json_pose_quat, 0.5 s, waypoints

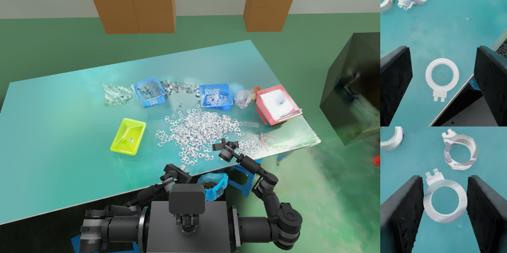R 579 -216 35, 45 5 -89, 13 -99 0, 29. L 389 45 36, 42 -28 -86, -55 -83 0, 46. Camera -115 -24 1338, 55 2 -83, 1 -100 -2
{"right": {"position": [0.579, -0.216, 0.035], "rotation": [0.013, -0.971, -0.063, -0.232], "gripper": 0.029}, "left": {"position": [0.389, 0.045, 0.036], "rotation": [0.077, 0.924, -0.278, 0.250], "gripper": 0.046}}

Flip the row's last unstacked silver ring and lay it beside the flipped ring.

{"right": {"position": [0.578, -0.216, 0.028], "rotation": [0.014, -0.971, -0.068, -0.229], "gripper": 0.022}, "left": {"position": [0.389, 0.046, 0.031], "rotation": [0.079, 0.923, -0.284, 0.249]}}
